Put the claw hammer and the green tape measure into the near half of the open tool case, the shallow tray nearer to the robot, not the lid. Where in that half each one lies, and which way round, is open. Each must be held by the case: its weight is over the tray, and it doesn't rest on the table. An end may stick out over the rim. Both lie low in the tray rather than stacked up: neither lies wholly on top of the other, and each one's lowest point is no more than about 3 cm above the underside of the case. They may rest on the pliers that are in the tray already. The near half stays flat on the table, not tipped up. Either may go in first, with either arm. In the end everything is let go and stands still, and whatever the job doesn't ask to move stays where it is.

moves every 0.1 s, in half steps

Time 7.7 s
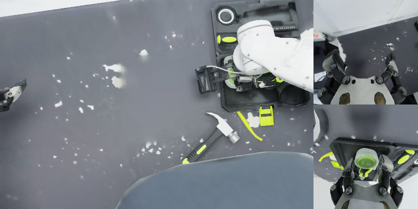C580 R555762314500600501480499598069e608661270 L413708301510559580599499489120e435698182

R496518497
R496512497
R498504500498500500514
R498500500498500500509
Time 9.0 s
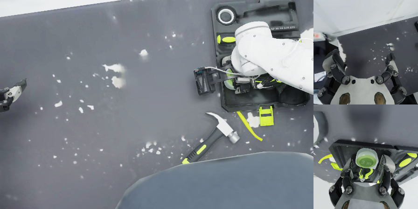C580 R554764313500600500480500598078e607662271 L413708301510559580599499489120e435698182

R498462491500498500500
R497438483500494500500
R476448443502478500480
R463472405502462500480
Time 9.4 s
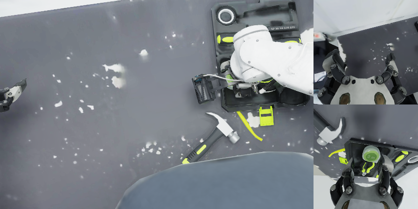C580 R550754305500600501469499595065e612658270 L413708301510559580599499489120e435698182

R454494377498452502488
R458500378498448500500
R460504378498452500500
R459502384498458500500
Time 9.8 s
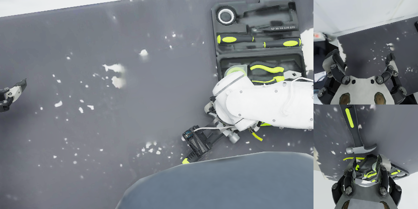C580 R541753282500600501438499579059e612659269 L413708301510559580599499489120e435698182

R470502413498474500500
R479502439498486500500
R493502472500494500500
R496502487
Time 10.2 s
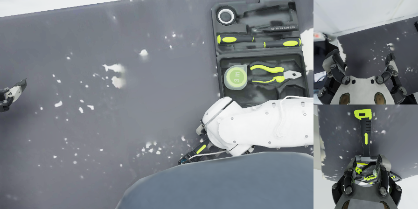C580 R537753272500600501431499572059e610661269 L413708301510559580599499489120e435698182

R500502498
R502502498
R502502498
R502502498
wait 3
R500514500
R498528500
R496546497
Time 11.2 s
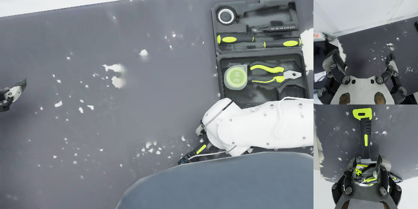C580 R538756272500600501431499572059e610662269 L413708301510559580599499489120e435698182

R497556495
R499548496
R501536496
R500522498
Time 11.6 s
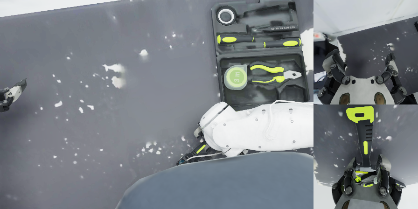C580 R537766271500600500431499572059e607667268 L413708301510559580599499489120e435698182

R500512498
R498504500500500500460
R498500500500500500460
R498500500500500500460
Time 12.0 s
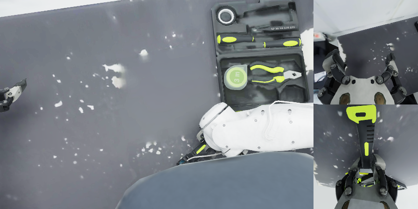C580 R537767271500600500431500572030e607667268 L413708301510559580599499489120e435698182

R498500500500500500471e495494507
R498500500500500500471e495492507
R498500500500500500471
hold
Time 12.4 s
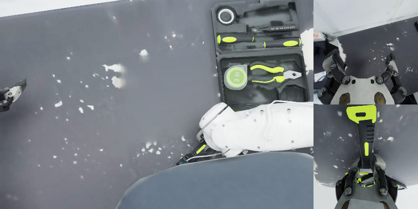C580 R537767271500600500431500572030e607666269 L413708301510559580599499489120e435698182

hold
R498494500
R498488500
R498456502
R500426508500502500490
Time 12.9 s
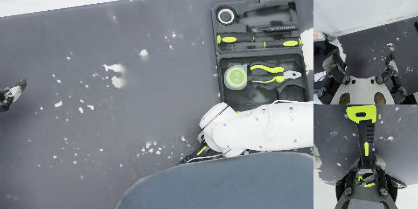C580 R538762270501600499431501573030e608664269 L413708301510559580599499489120e435698182

R524426545502520502490
R552440579504538503490
R574468604504552499490
R577492608504556499490
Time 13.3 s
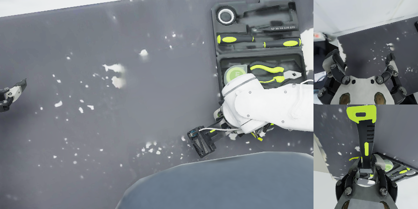C580 R548753284500600499455501589030e617657266 L413708301510559580599499489120e435698182

R580502605504552499490
R577502600502548500490
R556500578502532500490
R538496556502518500490e508504491
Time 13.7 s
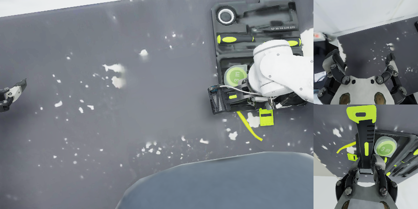C580 R562754301500600499481501598030e621655264 L413708301510559580599499489120e435698182

R516496525502508500490e505506493
R506498509
hold
R500496502
R500496502
R500496502
R499498504
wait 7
R498506502
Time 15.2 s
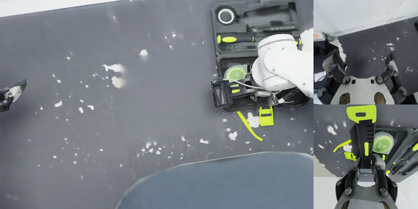C580 R563754303500600500483500599030e621656263 L413708301510559580599499489120e435698182

R497514504
R498524502
R501532496
R501524494
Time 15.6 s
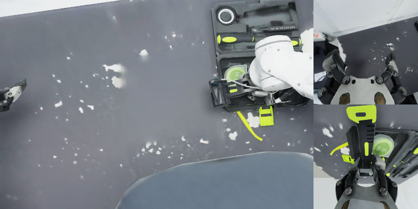C580 R563758304500600501483499599030e619658264 L413708301510559580599499489120e435698182

R503514494
R500506498498500500516
R500504498498500500516
R501502496500500500513
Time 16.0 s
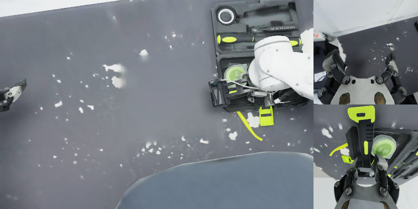C580 R563759304500600500483500599042e619658264 L413708301510559580599499489120e435698182

hold
R503502496
R503502496
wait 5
R500494500
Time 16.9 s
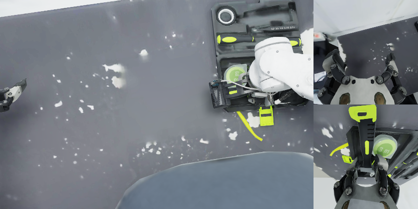C580 R563759304500600500483500599045e619658264 L413708301510559580599499489120e435698182

R500488500
R504458503
R507428505
R542418516
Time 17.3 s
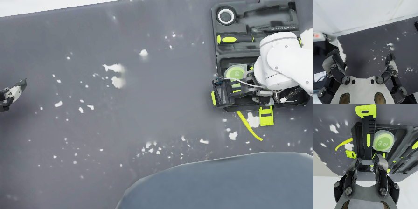C580 R565750303500600499483501599045e623654262 L413708301510559580599499489120e435698182

R575422522
R573448522
R550468516
R521486506
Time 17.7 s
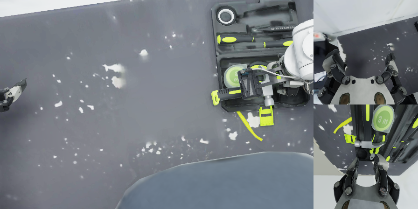C580 R577741306500600500483500599045e630649256 L413708301510559580599499489120e435698182

R507494505
R497498504
R498498502
hold
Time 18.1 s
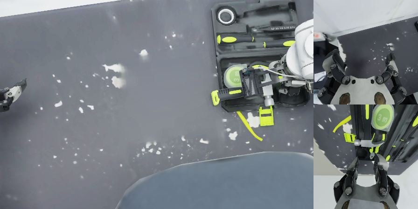C580 R578740306500600500484500599045e630648256 L413708301510559580599499489120e435698182

hold
hold
hold
hold
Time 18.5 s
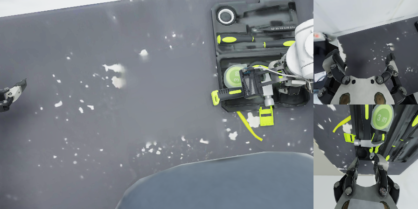C580 R578740306500600500484500599045e630648256 L413708301510559580599499489120e435698182

hold
hold
hold
hold
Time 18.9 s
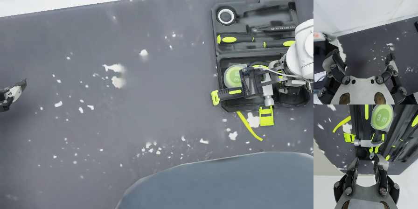C580 R577740306500600500484500599045e630648256 L413708301510559580599499489120e435698182

done
